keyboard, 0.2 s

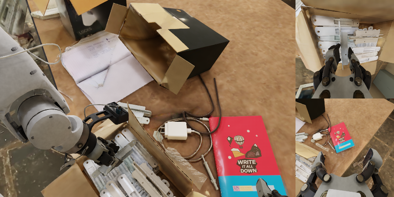R 270 454 117, 32 57 75, 92 -2 -38, 121. L -89 614 247, 47 88 4, 63 -31 -71, 21. Camera 714, 0 81 59, 100 0 0

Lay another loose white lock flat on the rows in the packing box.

L> d1 f5 s1 x21
